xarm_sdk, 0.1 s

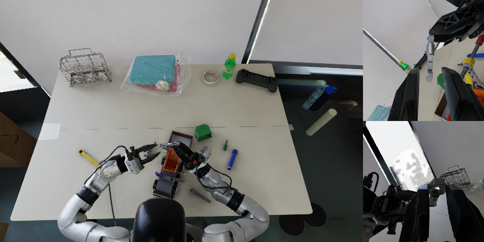R 305 -35 248, 65 68 33, 75 -51 -42, 18. L 298 41 231, 39 -92 7, -68 -34 -65, 25. Camera -5 -37 995, 48 -2 -88, -3 -100 1
right.set_servo_cartesian([305.1, -35.3, 248.5, -51.3, -57.8, -77.6])
right.set_gripper_position(187)
left.set_servo_cartesian([298.2, 40.6, 231.2, -83.6, -49.4, -161.6])
left.set_gripper_position(260)

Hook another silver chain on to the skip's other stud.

right.set_servo_cartesian([305.8, -34.4, 252.3, -50.4, -57.2, -78.5])
right.set_gripper_position(0)
left.set_servo_cartesian([299.6, 27.0, 237.7, -84.5, -43.0, -160.5])
left.set_gripper_position(270)
